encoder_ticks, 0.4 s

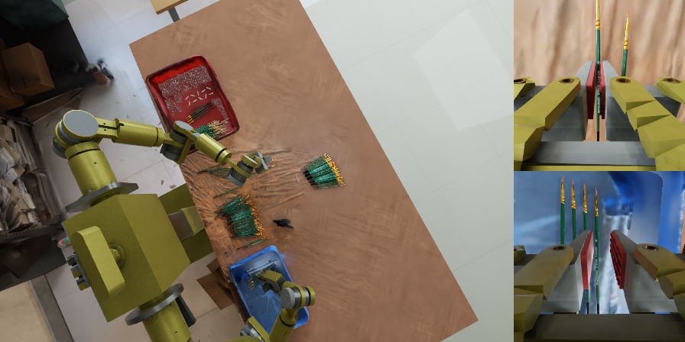R joints -69 62 -123 113 67 -124 49, 257 -381 47, -45 14 -88, -10 97 21, 16. L joints -129 -108 151 -67 -15 94 -58, 525 79 19, 21 -1 -98, -8 -100 0, 4. Camera 426 -26 1287, 4 7 -100, 89 -46 0
1262,2758,643,3338,2810,641,2603,16,586,821,3763,1281,1875,3123,1384,4

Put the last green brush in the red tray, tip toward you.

1288,2759,652,3354,2849,614,2635,18,565,819,3753,1255,1860,3159,1381,0
